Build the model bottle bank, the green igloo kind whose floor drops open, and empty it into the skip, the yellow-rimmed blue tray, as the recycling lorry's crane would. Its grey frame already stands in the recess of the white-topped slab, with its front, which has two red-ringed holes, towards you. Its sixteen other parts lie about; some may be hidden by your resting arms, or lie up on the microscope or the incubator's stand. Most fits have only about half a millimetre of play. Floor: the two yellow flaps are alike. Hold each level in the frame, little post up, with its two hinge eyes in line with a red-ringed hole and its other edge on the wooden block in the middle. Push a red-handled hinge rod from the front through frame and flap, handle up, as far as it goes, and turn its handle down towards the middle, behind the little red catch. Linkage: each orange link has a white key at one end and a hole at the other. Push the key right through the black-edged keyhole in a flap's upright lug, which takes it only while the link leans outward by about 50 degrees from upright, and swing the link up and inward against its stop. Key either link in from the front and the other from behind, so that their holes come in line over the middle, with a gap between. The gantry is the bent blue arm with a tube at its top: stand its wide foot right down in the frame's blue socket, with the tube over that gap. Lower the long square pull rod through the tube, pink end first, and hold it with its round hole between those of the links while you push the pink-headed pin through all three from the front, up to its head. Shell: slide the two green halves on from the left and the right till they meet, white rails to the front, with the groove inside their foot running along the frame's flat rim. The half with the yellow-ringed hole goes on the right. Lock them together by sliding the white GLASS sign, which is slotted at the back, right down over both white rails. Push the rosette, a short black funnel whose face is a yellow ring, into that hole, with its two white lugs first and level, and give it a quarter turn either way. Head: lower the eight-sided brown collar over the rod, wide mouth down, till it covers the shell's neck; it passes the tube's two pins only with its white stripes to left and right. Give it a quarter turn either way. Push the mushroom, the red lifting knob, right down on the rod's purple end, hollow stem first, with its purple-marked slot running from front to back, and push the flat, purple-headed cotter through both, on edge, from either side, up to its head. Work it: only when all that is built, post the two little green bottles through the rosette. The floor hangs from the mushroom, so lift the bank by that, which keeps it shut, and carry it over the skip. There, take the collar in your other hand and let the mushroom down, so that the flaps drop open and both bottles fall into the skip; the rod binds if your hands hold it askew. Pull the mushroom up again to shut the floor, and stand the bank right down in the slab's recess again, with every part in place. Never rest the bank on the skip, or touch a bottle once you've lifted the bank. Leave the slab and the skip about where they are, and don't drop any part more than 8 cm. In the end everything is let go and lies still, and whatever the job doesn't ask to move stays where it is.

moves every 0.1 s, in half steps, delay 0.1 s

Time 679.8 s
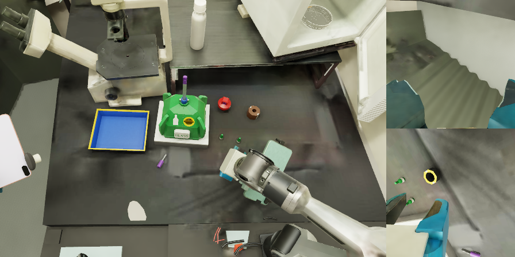C562 R539688324504595531449529419044 L376670317464582543523553418025

R519540514487592532500
R517540518488594530500
R515540518488586528500
R514538516488580523500
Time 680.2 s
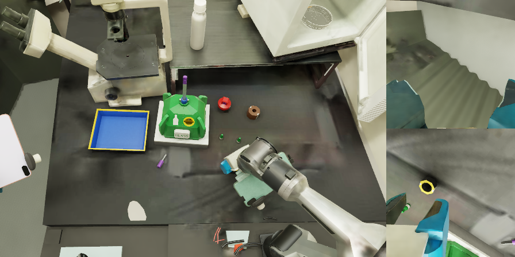C562 R543694325502597523412513454044 L376670317464582543523553418025

R509530515491562518500
R505524515493548515500
R501516514496530510500
R497510512499516506500
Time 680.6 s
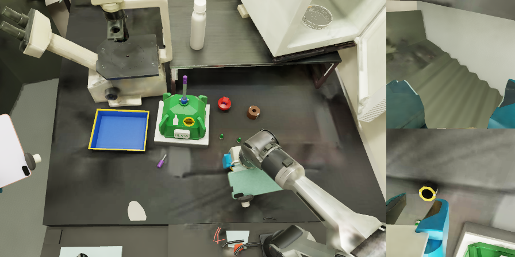C562 R546698326500599516401503485044 L376670317464582543523553418025

R496506510501508503500
R496506510
R496506510
R496506510
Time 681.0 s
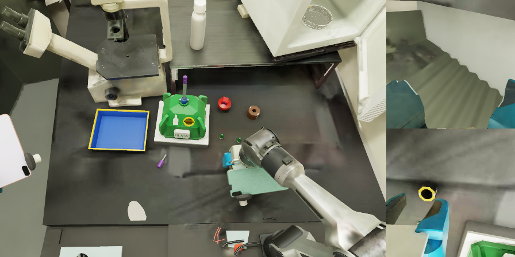C562 R546698326500599516401502489044 L376670317464582543523553418025

R496506510
R496506510
R498504508
R499502506
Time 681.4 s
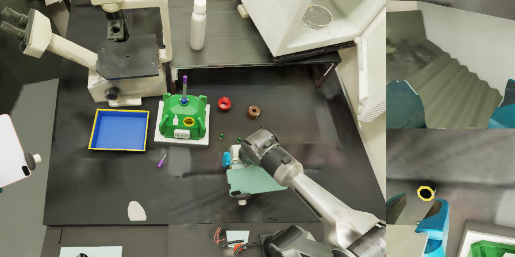C562 R545699327500599516401501489044 L376670317464582543523553418025

hold
hold
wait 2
R502512501500500500495
R501520503500502500495
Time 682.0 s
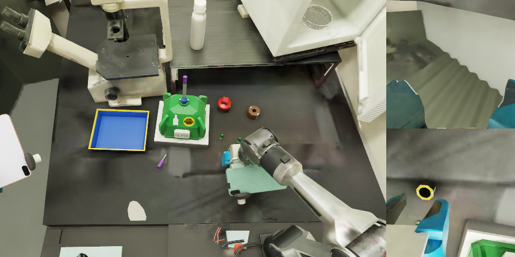C562 R545699327499599516400501490043 L376670317464582543523553418025

R502526501
R504526498
R505524496
R506524494
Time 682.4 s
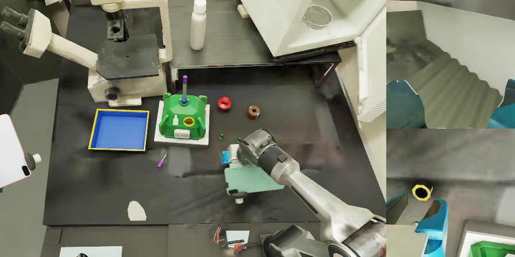C562 R544702329499599517400500491040 L376670317464582543523553418025

R506524494
R506520494
R506518494
R508514495
